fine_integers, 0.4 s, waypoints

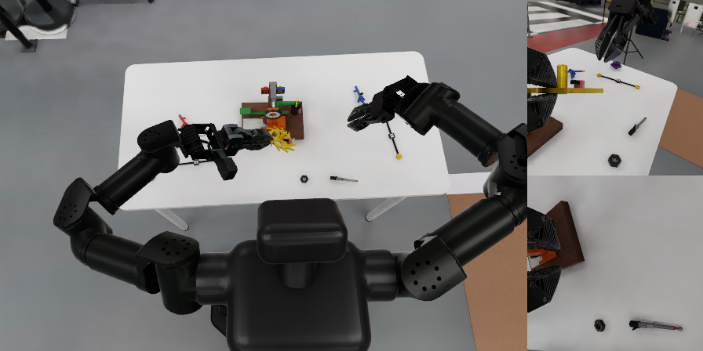R 496 -227 167, 5 53 -85, -96 27 11, 18. L 417 37 224, 22 -83 -51, -38 40 -83, 6. Camera -24 57 1250, 30 0 -95, -2 -100 -1
49587,-22661,16674,-16041,21827,5749,1770,41668,3731,22393,7145,-26320,15572,610

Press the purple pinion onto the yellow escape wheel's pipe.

51509,-33316,12076,-10731,23569,3850,1734,41663,3730,22405,7158,-26327,15572,0
